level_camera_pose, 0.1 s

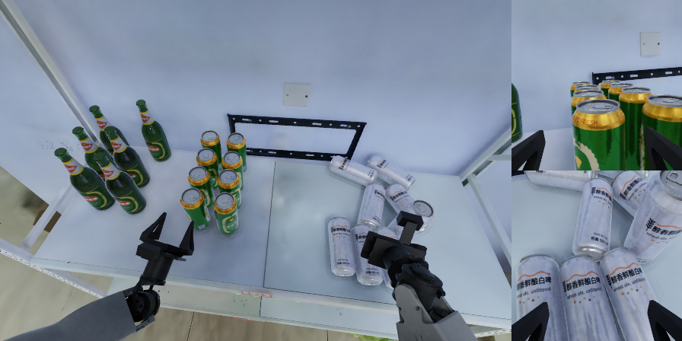R 334 616 254, 25 67 70, 94 0 -33, 79. L -206 612 309, 29 -29 91, 95 4 -29, 80. Base. Head 8 52. Camera 767, 0 79 62, 100 0 0
R583654313525567570594500467079 L448653327529471591595504471080 B500500500 E500500

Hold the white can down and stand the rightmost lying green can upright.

R583654313525567570594500466081 L449654324530473592595503470080
